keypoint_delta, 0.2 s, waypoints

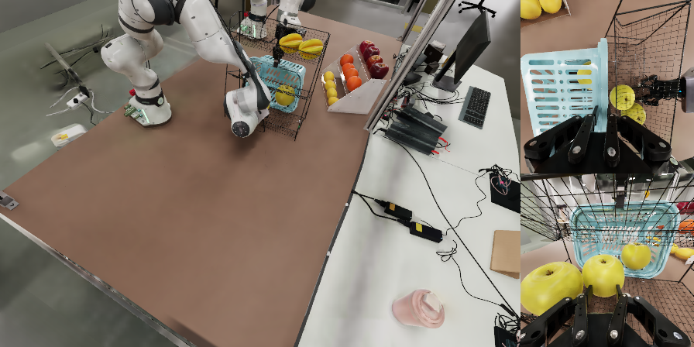R 43 800 971, 21 43 88, 97 0 -23, 51. L 126 646 1127, -11 97 -22, -41 -25 -88, 22. Camera 877, 6 82 58, 100 -7 0

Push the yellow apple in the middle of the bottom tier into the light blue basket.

R514520532513483504494483508 L504512500513506521494495483
